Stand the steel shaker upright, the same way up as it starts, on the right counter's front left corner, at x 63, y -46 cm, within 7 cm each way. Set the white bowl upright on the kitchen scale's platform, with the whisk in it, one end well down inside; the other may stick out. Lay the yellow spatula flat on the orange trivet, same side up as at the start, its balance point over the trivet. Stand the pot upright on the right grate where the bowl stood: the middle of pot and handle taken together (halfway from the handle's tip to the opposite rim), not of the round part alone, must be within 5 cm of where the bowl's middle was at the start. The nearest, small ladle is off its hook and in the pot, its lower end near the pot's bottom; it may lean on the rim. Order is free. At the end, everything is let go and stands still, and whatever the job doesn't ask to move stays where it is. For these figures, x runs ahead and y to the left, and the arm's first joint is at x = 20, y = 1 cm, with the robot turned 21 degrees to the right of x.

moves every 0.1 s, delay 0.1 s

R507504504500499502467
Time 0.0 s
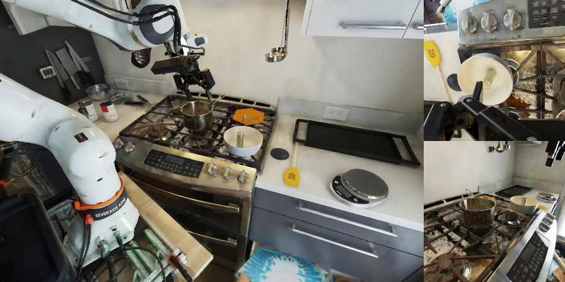C536 R491582424528596502416523549088e398493333

R515508508500499503467
R534519518499497507470
R553527529499495511481
R567539536498494514491
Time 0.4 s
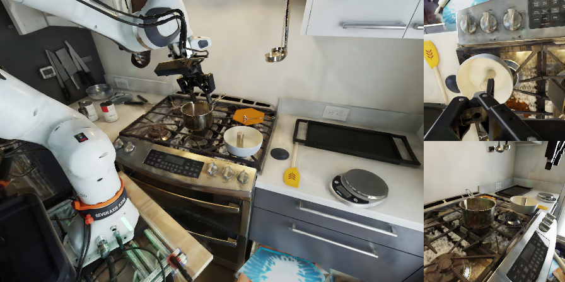C536 R494584425526597502415522548059e402491337

R576549540498493516500
R577559539498494515500
R576564538498494514500
R567562532498494512500
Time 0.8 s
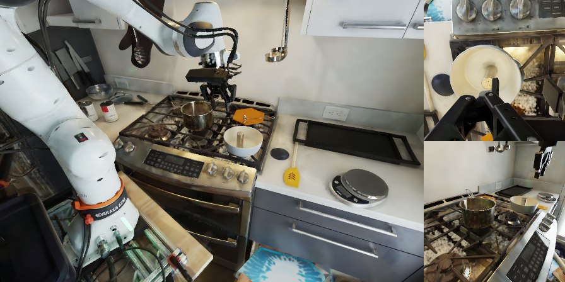C536 R512598432512599501410510543054e423489355

R560556528498495510500
R547541522499496507500
R536527517501497505500
R523512513501498503500
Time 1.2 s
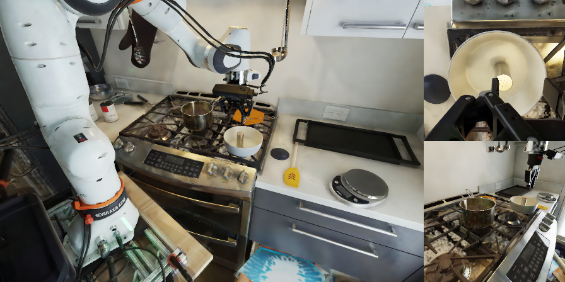C536 R526615438502600498408502539054e441494373

R515501509
R509495506
R506494504
R504494503
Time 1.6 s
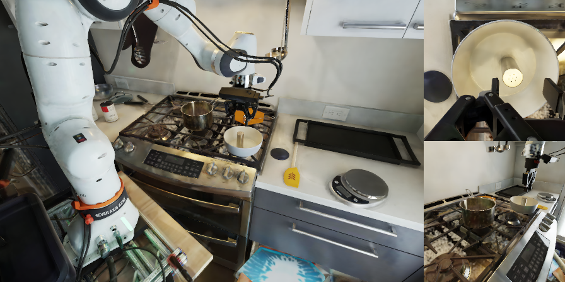C536 R530618440501600498408502538054e446497377

R503495502
R503496502
R503496502
R503496502
R503496502
R503496502
R503497501
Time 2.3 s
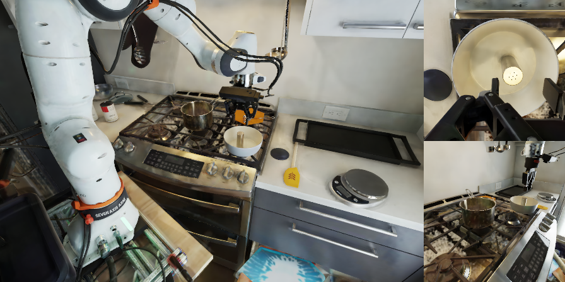C536 R530617441501600499408501538054e446497377

R502498500
hold
hold
hold
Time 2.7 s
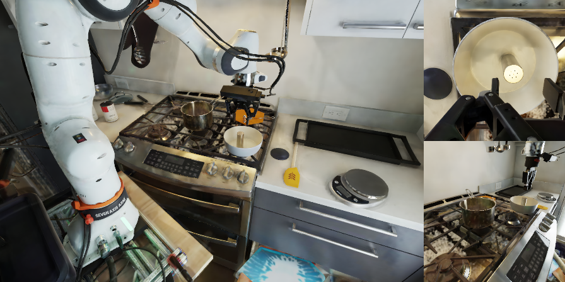C536 R531616441500600499407500538054e446497377

hold
R501509501
R502518502
R503536503
R505550505
R506552505
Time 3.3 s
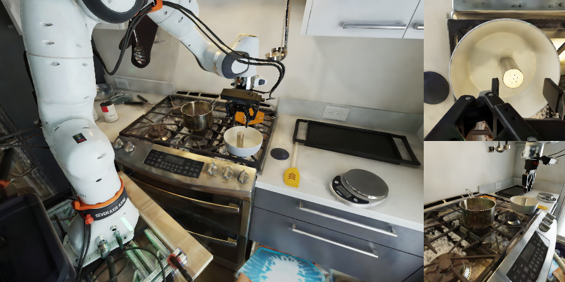C536 R530620440499600499408499538054e447498378

R504548504
R503534504
R502521505
R501509505503500498500
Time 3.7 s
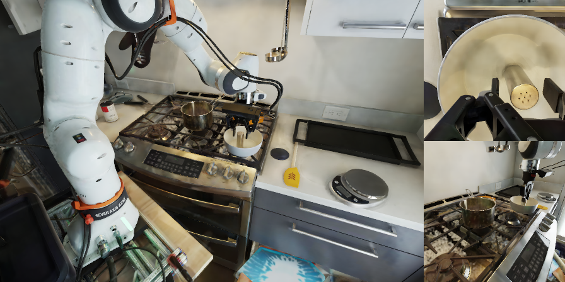C536 R531635440498600497408499538054e453503384

R501502505503500498500
R501499505502500498460
R501499504502499498460
R500499504502499498460
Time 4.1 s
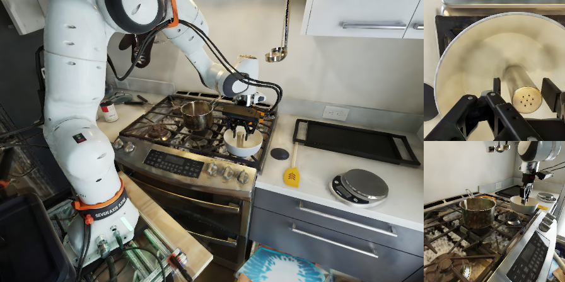C536 R531637441498600498408499538046e454504384

R500499503502499498460
R501499503502500498469
R501499503502500498469
R501499503502500498469
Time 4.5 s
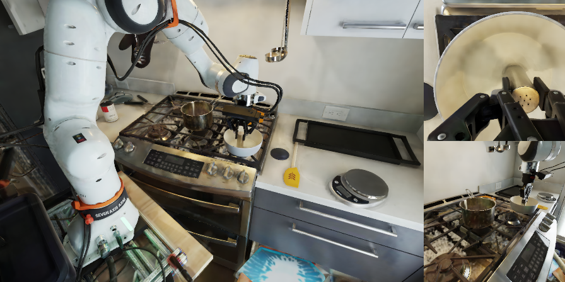C536 R531637441498600498407499538031e454504384

R500499503
R500499503
R499500502
R499500502
hold
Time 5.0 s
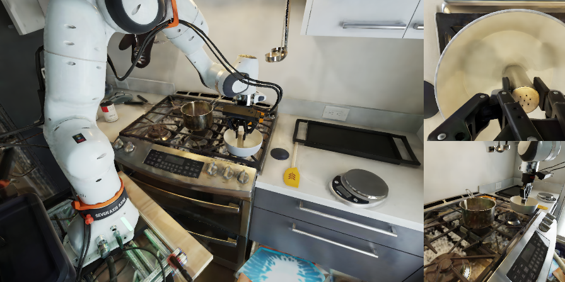C536 R532637441499600499407499538031e454504384

hold
R499494501
R499488501
R499472500
R498456500
R497447499
R495443497
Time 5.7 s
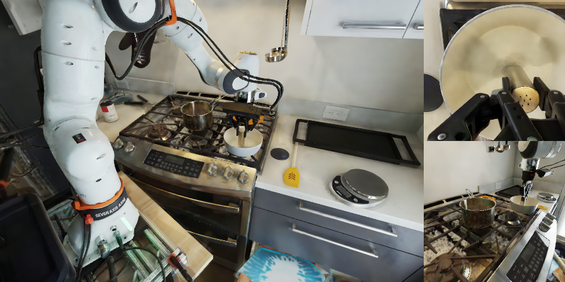C536 R533632443500600500407500538031e453502383

R495454495
R495465494
R495480494
R496489494
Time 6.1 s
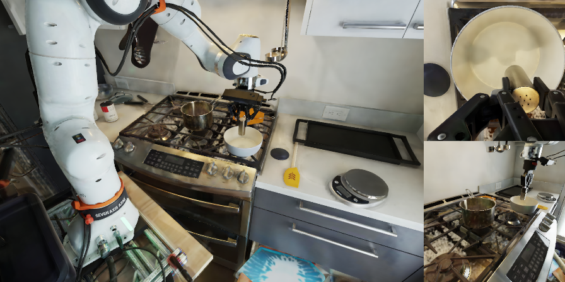C536 R532620443500600502407499538031e448499379

R497494494
R497495494
R497495494
R497495494
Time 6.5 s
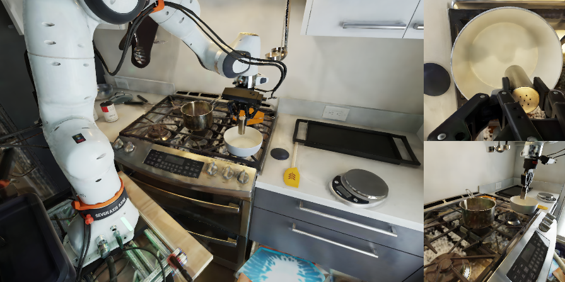C536 R532619443499600502407499538031e448498378

R498495495
R499495496
R499496497
R499497498
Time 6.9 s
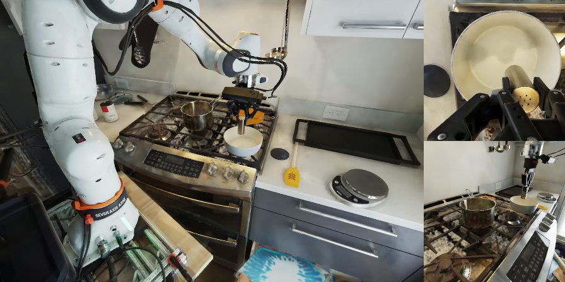C536 R532618442499600501407499537031e448498378

R499498498
R499499498
R499499498
R499499498
R499499498
R500499498
R499499498
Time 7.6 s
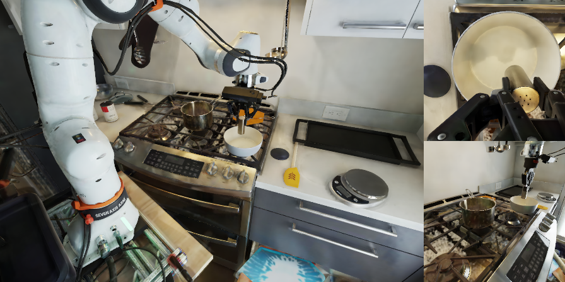C536 R532618442499600500407499537031e447498378

hold
hold
R501493497
R504486494
R514482483
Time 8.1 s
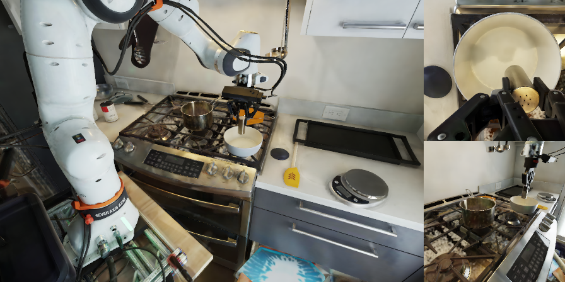C536 R532617442500600500407500538031e447497377

R524481473
R539490456
R550500444
R555519439
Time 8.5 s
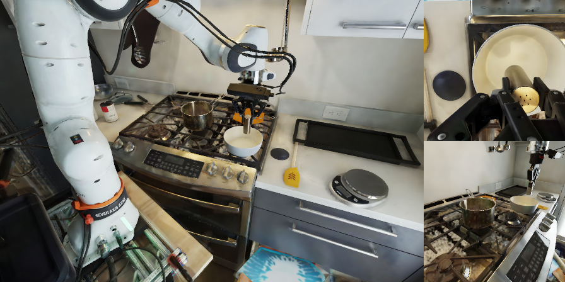C536 R538612433500600500408500539031e448497374

R556535442
R552556453
R550571465
R544577476
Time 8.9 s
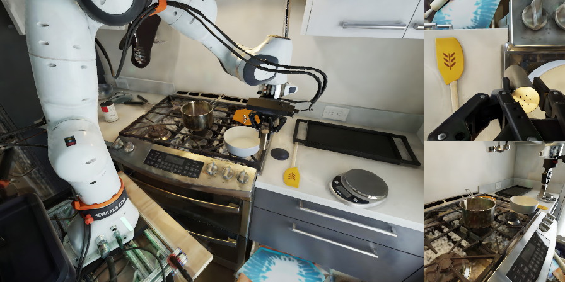C536 R552619412500600498408500539031e454499373

R540578482
R532566491
R525555498503498499490
R518538505503499499490
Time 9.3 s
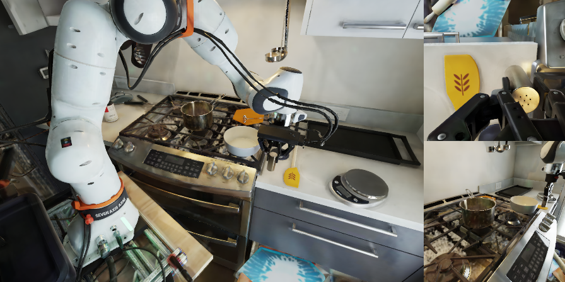C536 R560640404498600497408500539031e466508376

R514526509503499498490
R512518509503499498490
R511515509503499498490
R510512507503499498490
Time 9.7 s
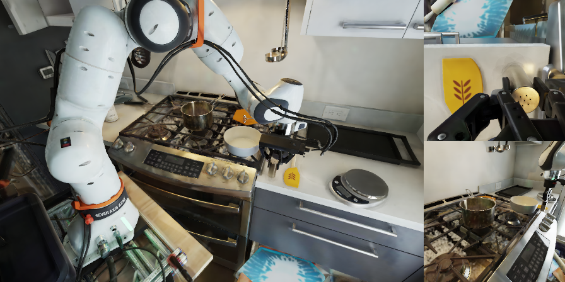C536 R561647404498600497408500539031e470512378

R509511506503499499490
R509509506503499499490
R509508506503499499490
R509508506503499499490
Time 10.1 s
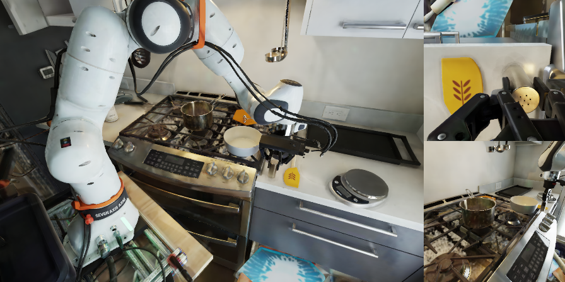C536 R562648404498600497408500538031e471513378

R508508506503499499490
R508508505
R507507504
R506506504
